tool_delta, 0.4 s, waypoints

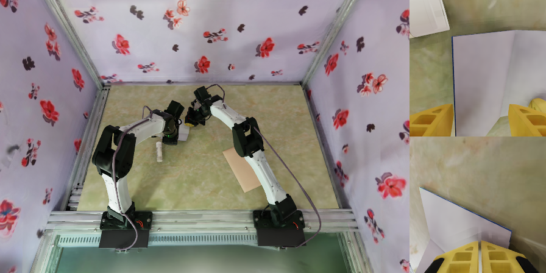R -87 948 646, -65 76 2, 76 65 -2, 0. L -145 904 543, 0 96 29, 3 -29 96, 43. Camera 960, 0 86 51, 100 0 0

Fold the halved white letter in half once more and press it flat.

R494501501499498502500 L497557484471500500501
